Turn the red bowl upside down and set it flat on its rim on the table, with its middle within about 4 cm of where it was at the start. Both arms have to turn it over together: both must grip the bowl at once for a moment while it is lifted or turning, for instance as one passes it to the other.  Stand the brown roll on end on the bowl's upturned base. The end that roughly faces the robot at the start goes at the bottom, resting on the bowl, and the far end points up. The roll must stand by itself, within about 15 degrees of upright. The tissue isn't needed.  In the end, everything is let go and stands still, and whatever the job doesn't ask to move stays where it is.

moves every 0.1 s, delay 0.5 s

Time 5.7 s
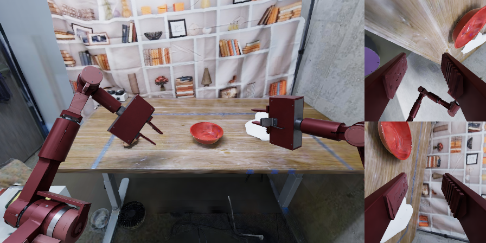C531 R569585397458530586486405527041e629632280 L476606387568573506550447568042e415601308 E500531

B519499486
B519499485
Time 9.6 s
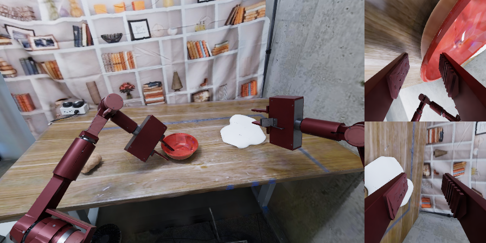C531 R572580397459530586487405527041e631627279 L490622388569572505550447568033e419606304 E500531

L500500500500500500493
L500500500500500500495
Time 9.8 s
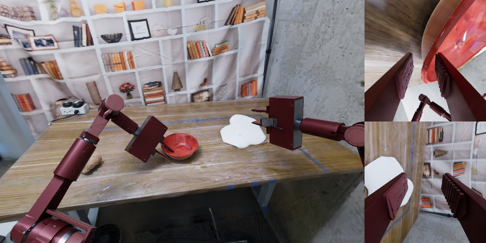C531 R572580397459530586487405527041e631627279 L490622388569572505550447569024e420606304 E500531

L500501500500500500495
L500500500500500500495
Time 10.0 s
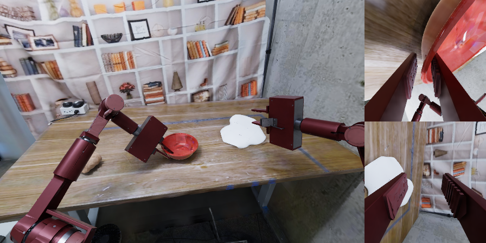C531 R572580397459530586487405527041e631627279 L490622388569572505550447569014e420606304 E500531

L499493501504499502495
L499486502508499504494
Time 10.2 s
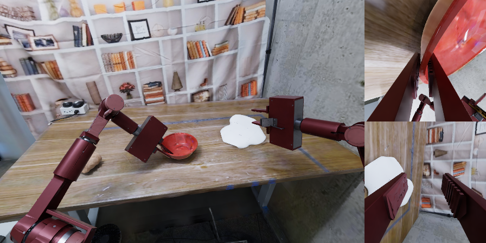C531 R572580397459530586487405527041e631627279 L491622388569572506550447568008e420606304 E500531

Re486506501 L503485502515500507494
Re482507501 L506486502520500510494
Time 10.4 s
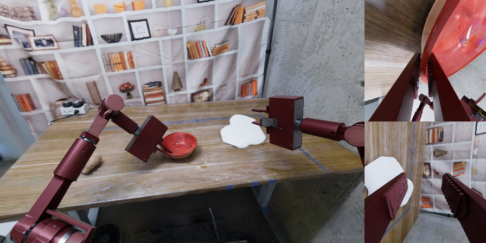C531 R572580397459530586487405527041e631627279 L491622388569572506550447568007e420606304 E500531

L509491500522500511494e489514491
L511495499522500511494e486515491
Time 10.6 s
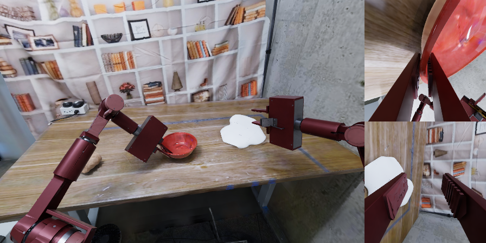C531 R572580397459530586487405527041e631627279 L490622388568573507550447568007e420606304 E500531

L510498499522501511494
Re480507501 L511497500523501511494
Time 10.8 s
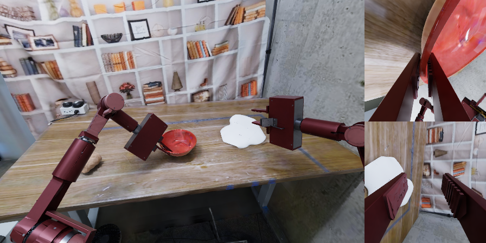C531 R572580397459530586486405527041e630627279 L490619389565575513552444564007e420607303 E500531

Re478508501 L511498499523500511494
L512498499522500511494e489512491
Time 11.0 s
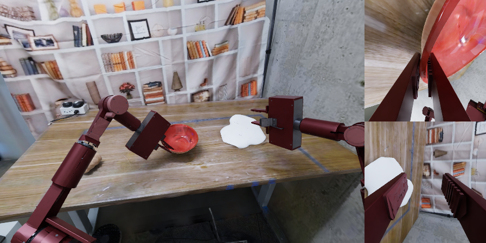C531 R571580397459530586487405527041e627628280 L492616389559576525557438555007e420610301 E500531

R494501496 L512497499522500512494e487509493
R490500494 L510497500523500512494
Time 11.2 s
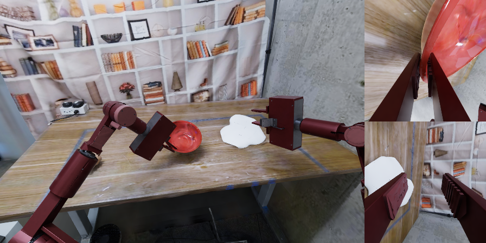C531 R572580397459531586487405528041e627628280 L495614389554576537562435544007e417613299 E500531

R476499488e472509501 L512497499523500511494
R466499483e463511501 L512497498522500511494
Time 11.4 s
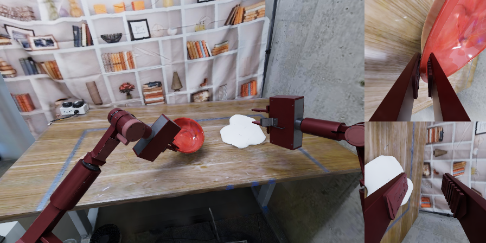C531 R572580397459530586487405527041e624629280 L497614389548572550567433532007e417617296 E500531

R460499480 L512497498522501512494
R460499479 L511497499523500512494
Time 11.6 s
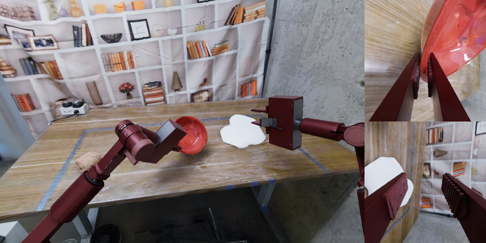C531 R571580397459530586487405527041e623630280 L500613389542567562572435522007e415619294 E500531

R460499479 L512497499523500511494
R460499479e458508498 L512497499522500511494
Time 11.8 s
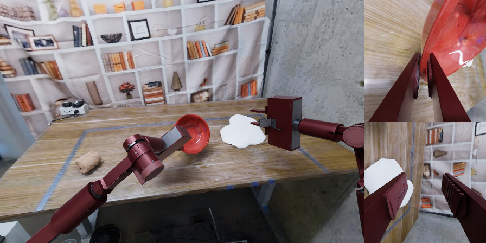C531 R569580395459530586487405527041e621630280 L502612389536558573578438511007e413621292 E500531

R461498480e454508496 L511497499522500511494
R462498481 L512497498521500511494
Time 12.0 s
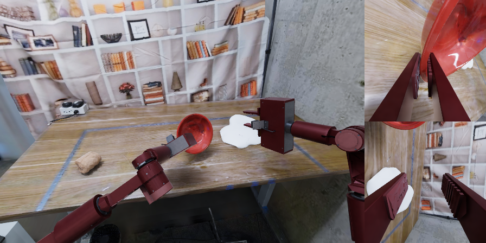C531 R561580391459530586487405527041e614632280 L504611389532548582583444501007e413624290 E500531

R474499487 L508498499515500508494
R484499491 L505499499509500505494
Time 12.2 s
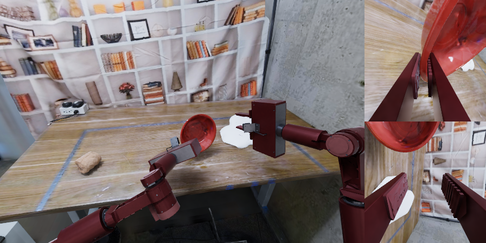C531 R552580387459530586487405527041e609633280 L507609389529536589587451492007e412626288 E500531

R494499496e477503495 L502500500504500503494
Re481503495
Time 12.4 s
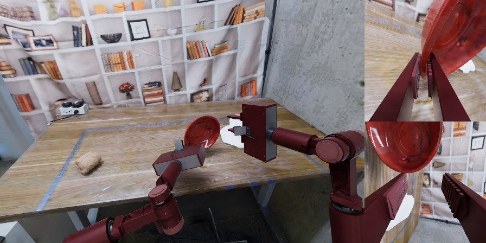C531 R543579382459530586487405527041e603635280 L510608388526522594590460484007e411627287 E500531

R503499501
R503500501
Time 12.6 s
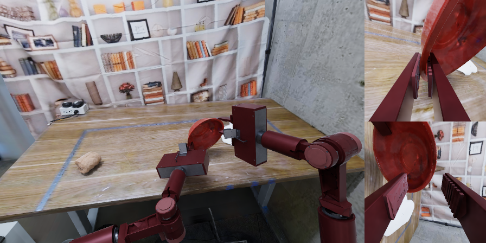C531 R535579379458530586486405527041e597636279 L512608388525511596593469479007e411628286 E500531

R503500500
hold
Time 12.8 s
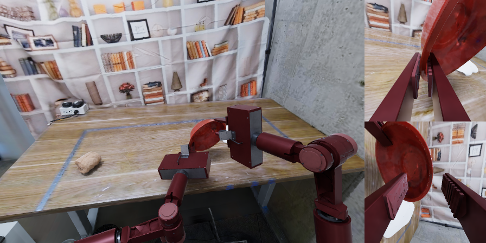C531 R532579377458530586486405527041e594636279 L513608388525507597594473478007e411628286 E500531

hold
hold
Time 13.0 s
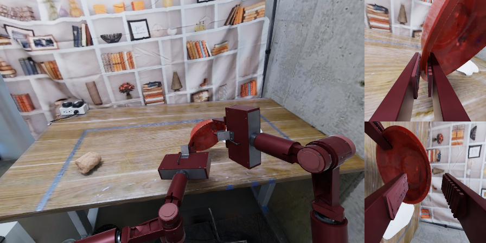C531 R531579377458530586486405527041e591636278 L513608388525506597594473478007e411628286 E500531

R496500509498501500500
R492499517497501499500
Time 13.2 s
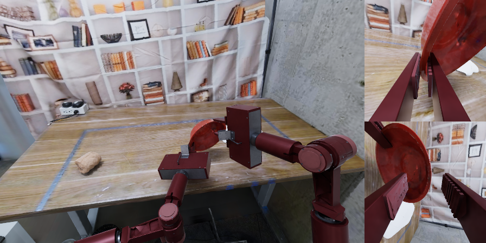C531 R532579377459530586487405527041e591636278 L513608388525506597594473478007e411628286 E500531

R490500521
R489504522499501500500e475494502
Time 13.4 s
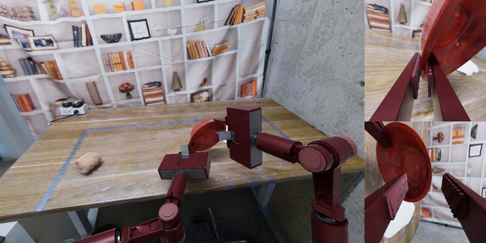C531 R532579377459531586487405528041e591636278 L513608388525506597594473478007e411628286 E500531

R492505518499501500493e473498497
R493504511499500500493
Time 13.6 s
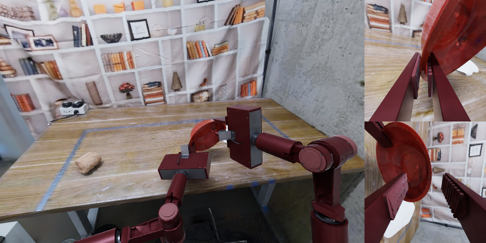C531 R532579378459531586487405528041e590636279 L513608388525506597594473478007e411628286 E500531

R497502505499500500487
R499501502500500500487e495500498
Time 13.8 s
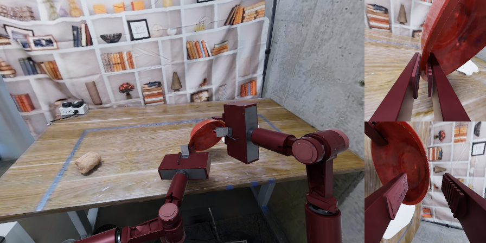C531 R531579382460533585486406530041e588634281 L513608388525506597594473478007e411628286 E500531

R500500500500500500487
R500500500500500500487
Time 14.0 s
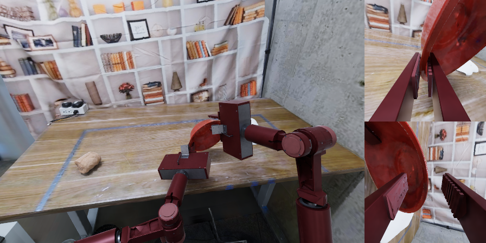C531 R528580386460534585486406531039e584633281 L513608388525506597594473478007e411628286 E500531

R500500500500500500489
R500500500500500500491
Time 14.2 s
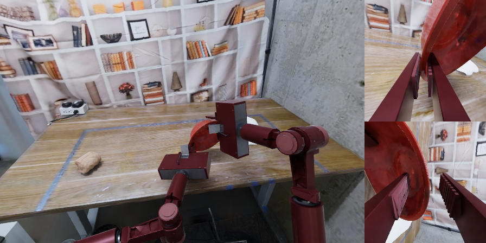C531 R527581388460535585486406532032e581633281 L513608388525506597594473478007e411628286 E500531

R500500500500500500493
R500500500500500500495
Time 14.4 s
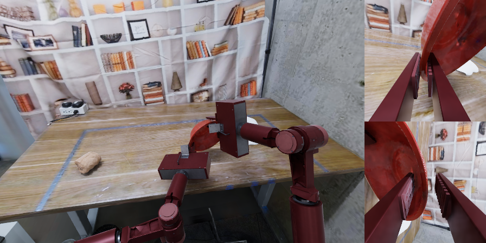C531 R527581388461534585486406531022e580633281 L513608388525506597594473478007e411628286 E500531

R500500500500500500495
R500500500500500500495 L500500499500500500518
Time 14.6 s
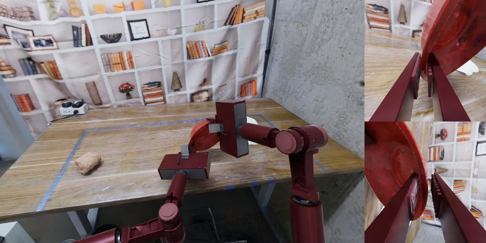C531 R527581388461535585486406531012e580633281 L513608388525506597594473478007e411628286 E500531

R500500500500500500506 L500500499500500500518
L498499491500500500514
